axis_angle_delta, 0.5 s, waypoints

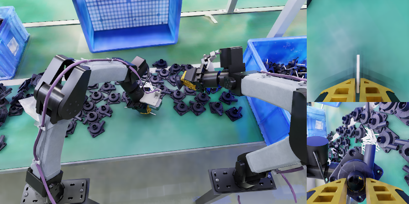R 337 -153 151, 45 74 -50, -8 -53 -84, 17. L 297 -10 13, -23 -43 -87, -88 48 0, 1. Camera -126 -2 719, 55 -4 -84, -7 -100 0

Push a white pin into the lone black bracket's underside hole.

right position: -0.5 0.9 -0.1; rotation: 0.82 0.27 0.50 2.3; gripper: 0.0
left position: -1.0 2.8 5.0; rotation: 0.46 0.46 0.76 10.8; gripper: 0.0
